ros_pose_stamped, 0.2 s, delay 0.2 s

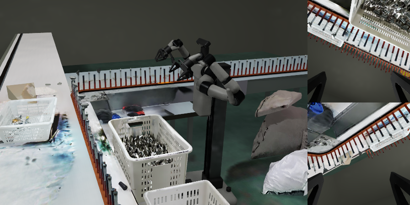R 321 -248 564, 78 0 -62, 30 88 37, 89. L 322 250 565, 78 1 -62, -31 87 -38, 90. Base. Camera 829 1969 1039, -20 -92 -34, -98 21 0
right_pose: {position: {x: 0.3207, y: -0.2480, z: 0.5636}, orientation: {x: 0.221, y: 0.873, z: 0.108, w: 0.421}}
right_gripper: {position: 0.0889}
left_pose: {position: {x: 0.3220, y: 0.2496, z: 0.5655}, orientation: {x: -0.232, y: 0.870, z: -0.108, w: 0.422}}
left_gripper: {position: 0.0896}
base: {forward: 0.0000, left: 0.0000, turn_left: 0.000}

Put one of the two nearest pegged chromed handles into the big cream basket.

base: {forward: 0.0171, left: -0.0108, turn_left: -0.009}
